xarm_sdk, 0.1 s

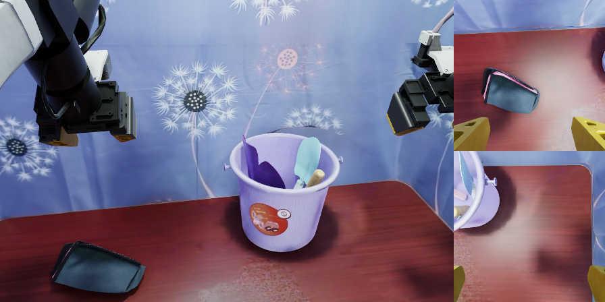R 274 -302 303, 48 2 -88, 0 -100 -2, 94. L 317 196 307, 51 -5 -86, -5 -100 3, 61. Camera -163 88 563, 84 -14 -53, -17 -99 0
right.set_servo_cartesian([274.3, -302.5, 302.5, -178.7, -28.7, -0.8])
right.set_gripper_position(850)
left.set_servo_cartesian([317.4, 196.4, 306.9, 178.3, -30.6, -2.0])
left.set_gripper_position(547)

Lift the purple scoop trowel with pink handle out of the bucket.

left.set_servo_cartesian([336.5, 159.9, 314.5, 176.0, -33.1, 2.2])
left.set_gripper_position(434)
